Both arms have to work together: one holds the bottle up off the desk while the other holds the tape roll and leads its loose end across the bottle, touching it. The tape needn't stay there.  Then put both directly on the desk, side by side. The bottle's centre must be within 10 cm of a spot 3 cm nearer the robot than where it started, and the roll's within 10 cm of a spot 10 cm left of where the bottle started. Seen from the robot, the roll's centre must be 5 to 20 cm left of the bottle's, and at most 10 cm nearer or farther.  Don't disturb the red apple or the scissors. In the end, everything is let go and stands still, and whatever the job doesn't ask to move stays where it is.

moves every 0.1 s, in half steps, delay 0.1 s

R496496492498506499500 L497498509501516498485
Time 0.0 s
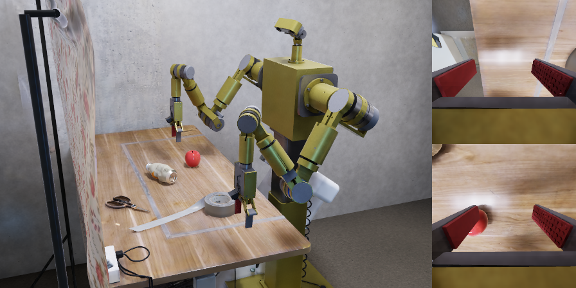C519 R451682778498600498469501595081e489655802 L522686579498600503468496595084e568656581

R494494481496510499500 L492494518501534496485
R488488468496518501500 L487492531502558494490
R483484458494524500500e488484479 L481488542503578492500
R481482451492526499500e486482478 L479488550505588493500e475450462
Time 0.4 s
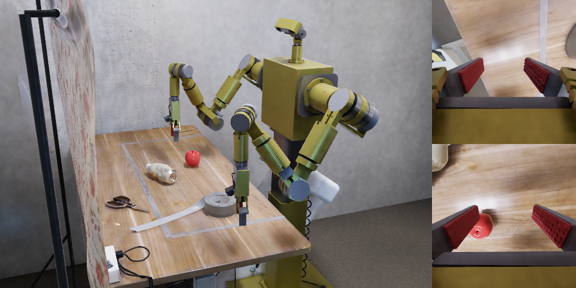C519 R448680773498600495482504598081e488653799 L519685587505600505509494599067e565652579

R479482450492528499500 L478488552507592492500e472444459
R478486448490528499500 L481488548510592491500
R478488448490528499500 L479488550511592491500
R479490450492528499500 L478488552513592492500
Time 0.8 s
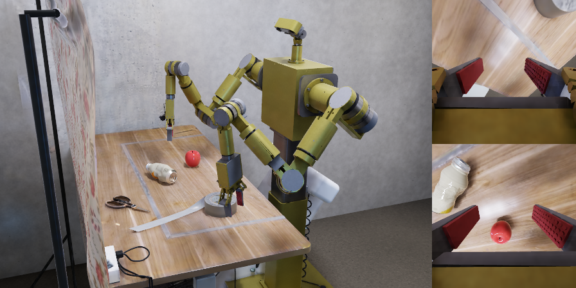C519 R443677763497599490504510599081e486649792 L515683598515599506570485570068e557642576

R480490449492528497500 L478490552515590493500
R480492449491528497500 L478490552520590492500e459446509
R481494451491528497500e494488485 L478490552522590493500e458446517
R481498451491528497500e494490492 L479490550523588493500
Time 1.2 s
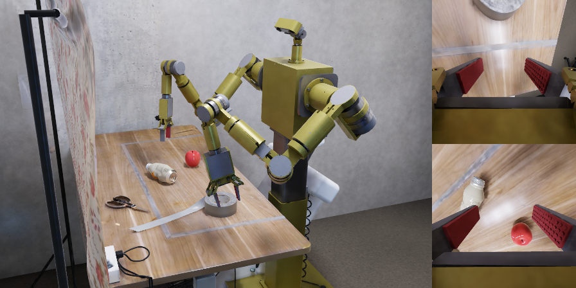C519 R439675753496599484527516595081e485646786 L510682610526596507596474505068e548632580

R480500453491528497500 L480492552525588494500
R480502453491528495500 L478492552530586493500
R481504451491528495500 L478494552532586494500
R481506451491528495500 L478494552532582494500
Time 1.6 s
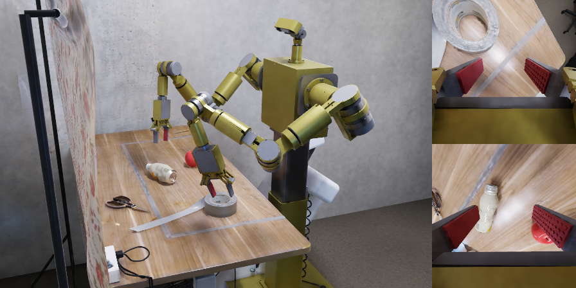C519 R434675744494598480547520586081e485644782 L505681622535593508575477439068e540622589

R481508451491528495500e498494495 L480494550532578494500
R482510456491526495500e495494502 L481492548532570494500
R483510462493524495500 L480494546530564493500
R490508469493518495500 L484494533522548493500
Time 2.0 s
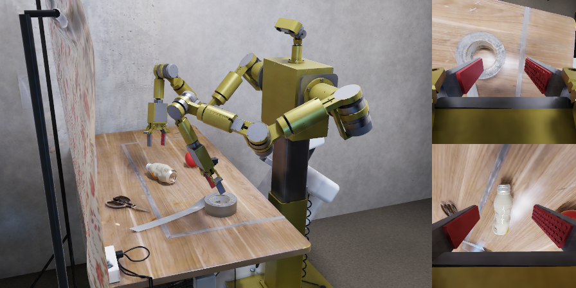C519 R429677735493597475565523573081e485643780 L502680633545589509530494405068e534610603

R494506475495512496500 L490494524515532494500
R496504486498506499500e494498511 L494494511507514498500e494460547
R500500494e493500514 L497494501
hold
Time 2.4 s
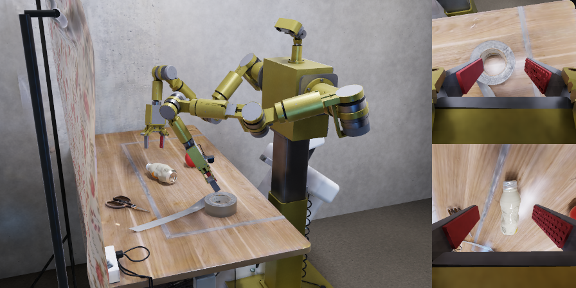C519 R428677732493596474569524569081e485643779 L501680637548587508516500401068e531602614

R501502496
R501502496
R501502496
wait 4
R510512497 L514516496
R517522493500502500500 L525532494
R525540488501504498500 L541554487
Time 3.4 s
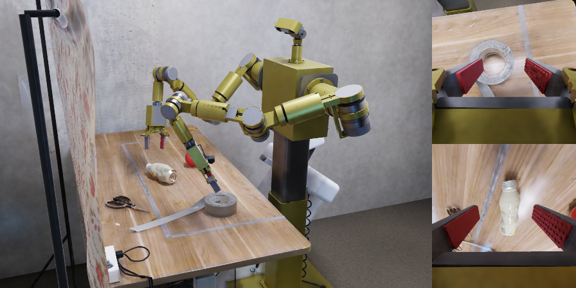C519 R431681731493596474570524568081e487646781 L503684635547588508516500401068e533611608

R529552483500504500500e523540519 L549564487
R519558483e518536527 L535564491
R506562489 L517556495
R501562485 L505550498
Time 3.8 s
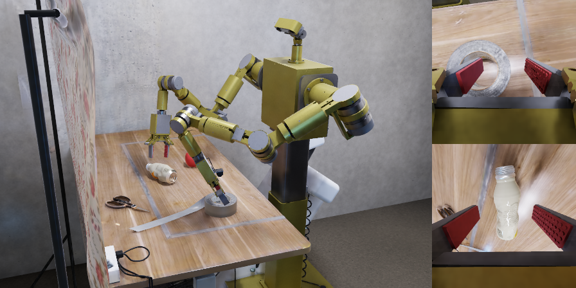C519 R433691727492596473570525567081e490651783 L509694634548587508516500401068e537622601

R499562485 L502548501
R498556487e504514520 L502542501
R499550489e500510523 L502536501
R498528499 L502520501
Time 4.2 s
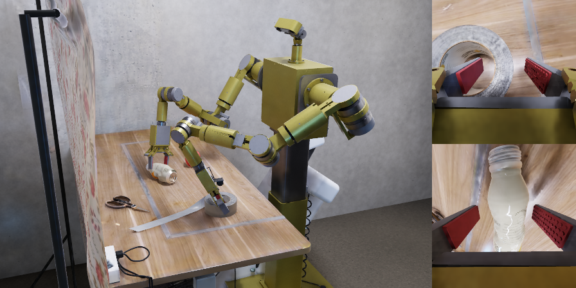C519 R432702724492596474570525567081e492655785 L509703633548588508516500401068e537625601

R500508500 L502506501
hold
hold
hold
R500500500498500499460 L501500498500500500460
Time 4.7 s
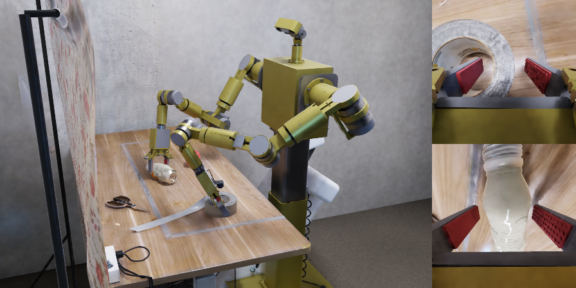C519 R433703724492596474570524567079e492655786 L509704633548587508516500401064e538626602

R500500500501500498460 L500500500500500500460
R500500500501500498460 L500500500500500500460
R500498500500500500460 L500500500500500500460
R502500501500500500460 L500500500500500500467
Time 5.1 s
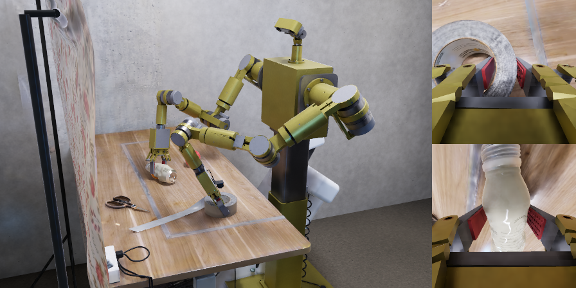C519 R433703724492596474570524567057e492655786 L509704634548587508516500401033e538626602

R500502500500500500460 L500500500500500500467
L500500500500500500467
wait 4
R502492494 L499480502
R504486489500502500490 L499460502500496500490
R506474477497504501490 L498430506500492500490
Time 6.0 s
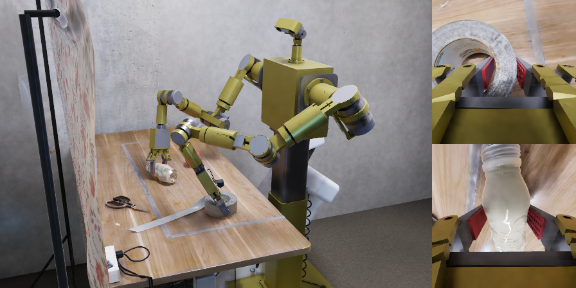C519 R433702723492596474571523566057e492654785 L510701634548587508517500402033e537625601

R507464468 L499408508500490500490
R507460460499502502490e481476487 L497392509501488503490
R508458458499504502490e479472488 L497386509501486503490
R511460451499506502490 L497384516502484501490
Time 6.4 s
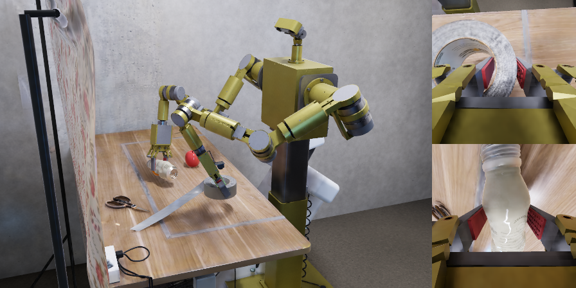C519 R435694716490596473573525564057e490651780 L510679636547587513528499404033e536618599

R515464438499506502490 L495384526502482501490
R522474412499508504490 L496394541499476502490
R526482395497510503490e496470456 L497402552499472502490
R529494385497510503490e495468458 L499424559502470501490
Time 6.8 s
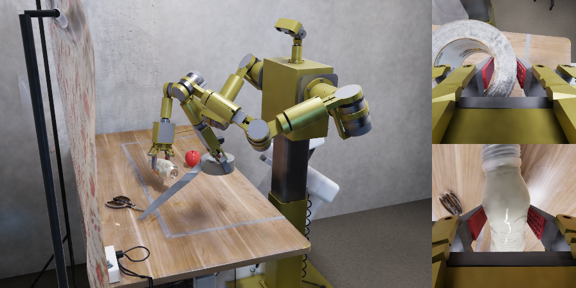C519 R439689697487595472577527558057e491645771 L509657643544587521545499411033e534610599

R525504390498510506490 L499442563502470501490
R530510388497510503490 L499456565502470501490
R533514387497512503490 L499460565501470503490
R527506399499510504490e499450453 L503468558499474502490
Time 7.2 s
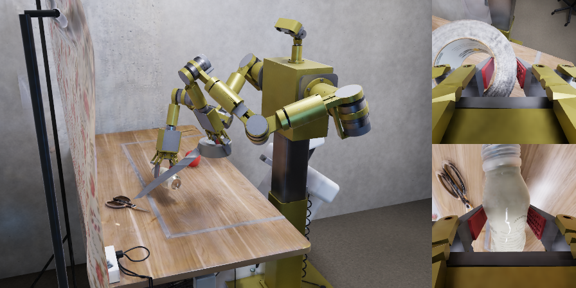C519 R444691674482594472581531550057e491638761 L509646657537588531565499424033e533608602

R524500413499508502490e473428474 L505472553500480500490
R503474450 L517482542502488501490
R492450474 L526492534
R489442482 L538498530
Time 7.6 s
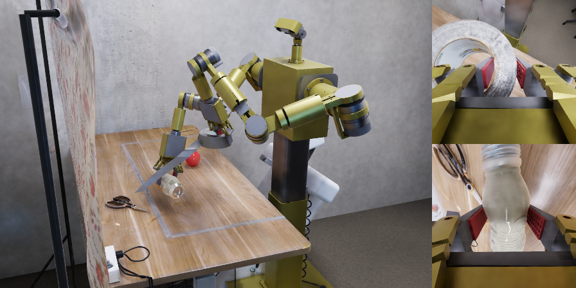C519 R446685661480594472583531547057e489624754 L513642667533588535573499432033e533610603

R487444489 L546498531
R486464493 L549500530e504516489
R487482495 L547502529e503510486
R489494496 L541502523
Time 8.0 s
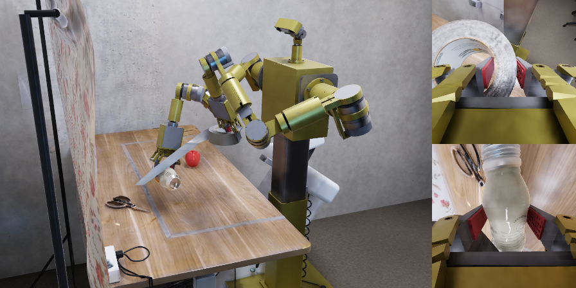C519 R444678659480594472583532547057e486615753 L523642673533588535573499432033e534613604

R491498495 L538500524
R494500498 L521500514
L505500504
hold
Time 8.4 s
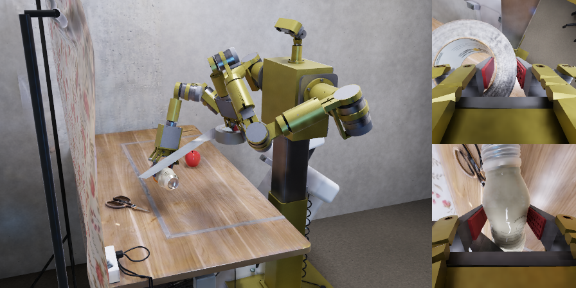C519 R443678659480594472583532547057e486613753 L527642675533588535573499432033e534614604

hold
R499522502 L505482504500496500490
R499542504 L508466507500494500490
R499560516500496500490 L503458510500484500490
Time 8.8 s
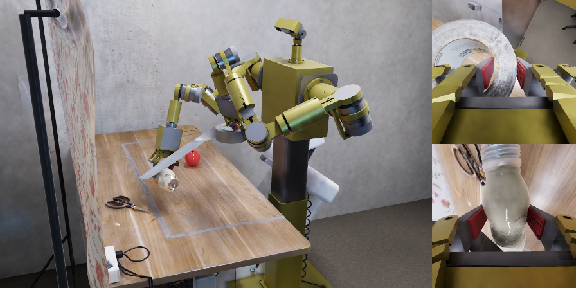C519 R443684659480594472582532547057e485617755 L528638677532587536576499435033e534613602

R495568528500492500490 L499454510500472500490
R494548549501482498490 L483484507501454503490e508498458
R495520562501474498490 L467516503499440502490e516524446
R491506569503472499490 L461532497500436500490
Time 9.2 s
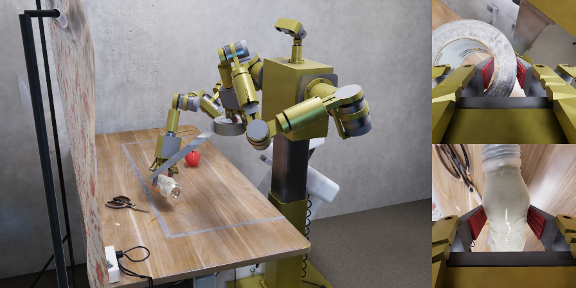C519 R442691668484594470575532558057e482624763 L524635678518588544593499463033e535613598

R490502571503472499490 L461534501500436500490
R490498571501472498490 L460536501500434500490
R490500571501470498490 L460536501499434502490
R490498571503470499490e487516549 L453536501499436502490
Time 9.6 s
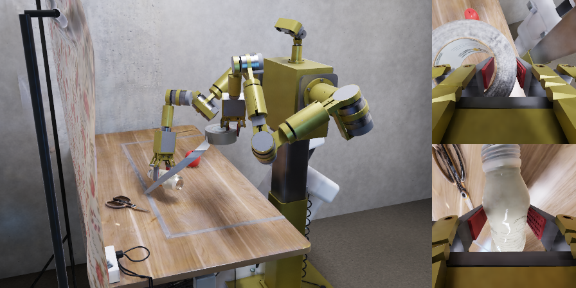C519 R441691682492594468560530574057e477628777 L515642679494588548599500513033e538620592

R490498571503472499490e491514544 L447536505500436500490
R493500568501472496490 L442540509500436500490
R492500573503470499490 L438542514499436502490e498534544
R491504581503466499490 L440562515499440502490e503550554
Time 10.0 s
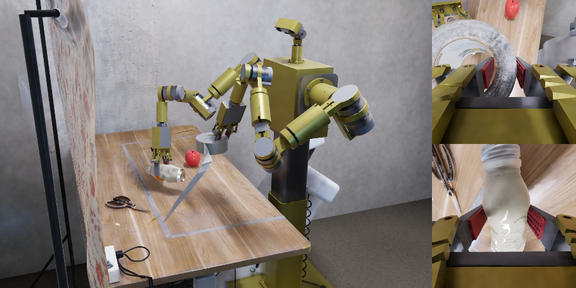C519 R440692699502595470538527588057e474629789 L500652680469587537577500564033e540628595

R489506587503464499490 L443582518500446500490
R490510573503472499490 L437590523499472497490
R491512556503480499490 L430588531
R495512545502482501490 L426586531499504497490e517546542
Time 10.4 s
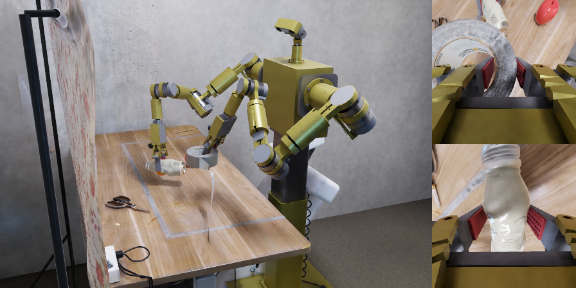C519 R439693712508596472520526594057e472629797 L487667685463588531564500577033e541636602

R495514539502484501490 L425584533499508497490e514542551
R496514537503484499490 L425582540501508498490
R496514537503486499490 L424582537499508497490
R496514535502486501490e504510514 L429574533499508497490
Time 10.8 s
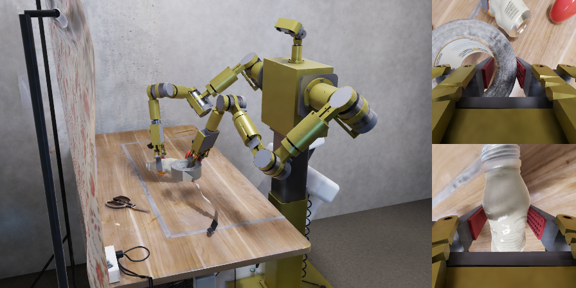C519 R438696721512596475507524597057e472629801 L469688693467589533570500571033e543640612

R498514531500488500490e504512512 L434566530498508499490e497498552
R499510521500492500490 L452546522500506500490e499502546
R499508515500494500490 L473532518
R499506510 L481524512501502498490
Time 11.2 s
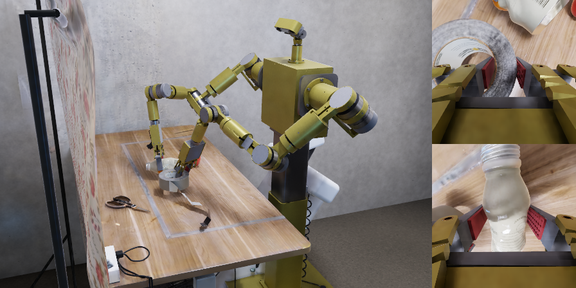C519 R437698725513596476501524597057e472630803 L461697697469589534573499569033e542639618

R499506508500498500490 L482520509
R500510506 L483518507500502500490
R501514504500498500490 L485520507
R499518502 L487520508
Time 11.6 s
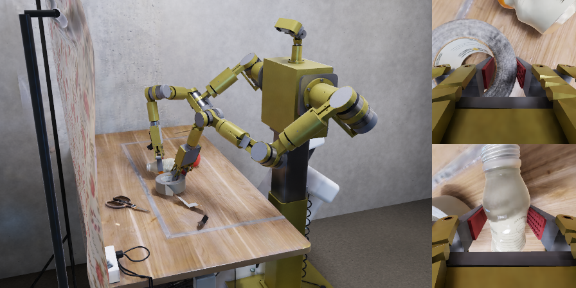C519 R437700726514596476500524597057e472631804 L457702699470589534574499568033e541638621

R500522500 L489520509
R500514500 L494510504
R502504501
hold
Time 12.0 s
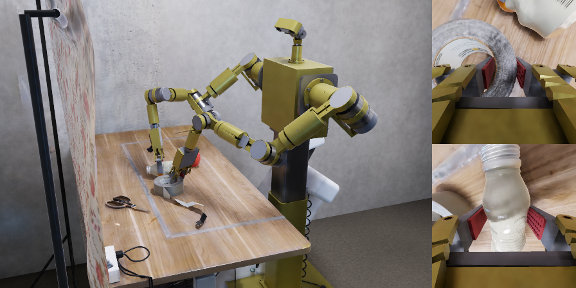C519 R437703726514596476500524597057e473632804 L456704700470589534574499567033e541637623

hold
hold
hold
hold
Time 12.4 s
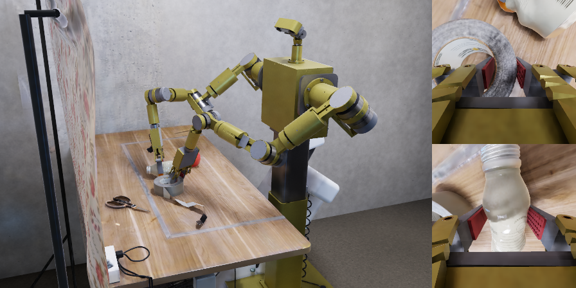C519 R437703726514596476500524597057e473632804 L456704700470589534574499567033e541637623

hold
R500500500501500498527 L500500500500500500530
R500500500500500500527 L500500500500500500529
R498500499500500500526 L500500500500500500528
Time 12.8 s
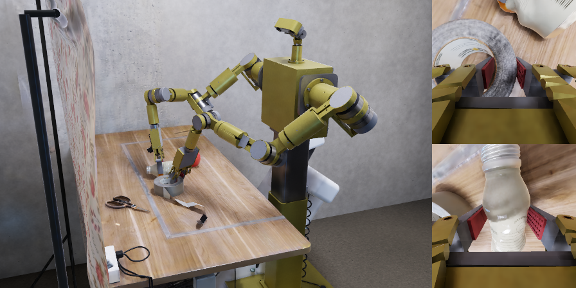C519 R437703726514596476500524597070e473632804 L456704700470589534574499567051e541637623

R500500500500500500514 L500500500500500500511
R500500500500500500506
R500498500500500500505
R500500500500500500505
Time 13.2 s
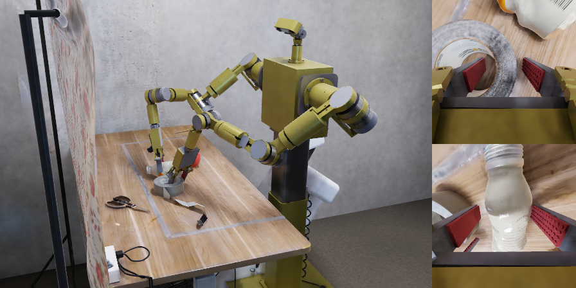C519 R437703726514596476500524597079e473631804 L456704700470589534574499567061e541637623

R500500500500500500505
R497484503500500500505 L500486500
R495468509500500500505 L500472500
R490442516500500500505 L501450496
R488426521500500500505 L506434494
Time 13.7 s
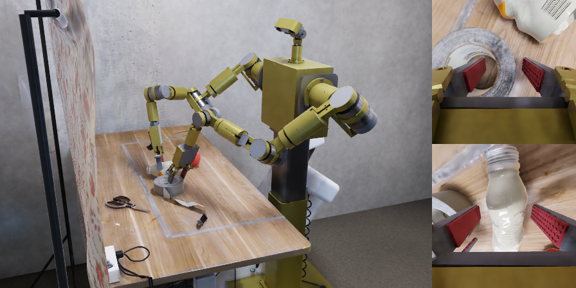C519 R437697728515596477500524597079e472628805 L456698700469589534574499567061e540636622

R488422528500500500505 L520428479
R493424533500500500505 L531428466
R494434536499500502505 L538436458
R496442537499500502505 L540442457
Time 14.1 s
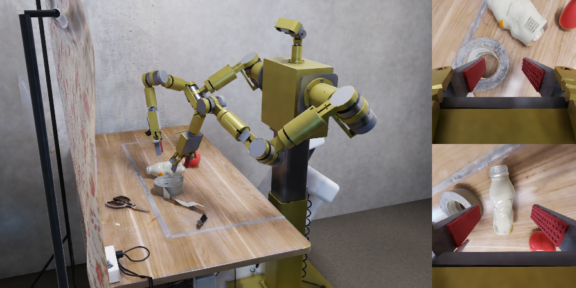C519 R435681735514596477500524597079e469622808 L462683694469589534574499567061e540634616

R498458529500500500505 L533458465
R497468520500500500505e499494504 L524468474
R499484510500500500505e501502498 L511484487
R500496500500502500505 L501496496
